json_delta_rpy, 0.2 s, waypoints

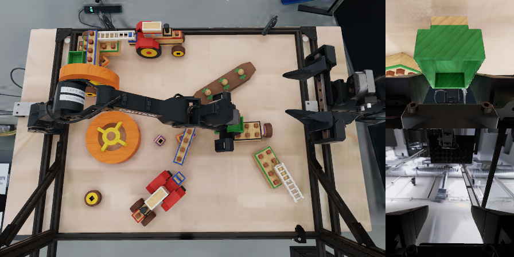R -22 -207 395, 0 98 21, -100 0 -2, 66. L -12 -168 70, 2 -76 -65, 100 2 1, 52. Camera -172 -22 805, 20 0 -98, -1 -100 0

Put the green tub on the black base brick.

{"right": {"position": {"x": -1.3, "y": 5.1, "z": -4.4}, "rotation": {"roll": -1.1, "pitch": -0.1, "yaw": 0.1}, "grip": 0.85}, "left": {"position": {"x": 0.4, "y": 0.2, "z": -4.0}, "rotation": {"roll": 0.2, "pitch": 0.0, "yaw": 0.2}, "grip": 0.14}}
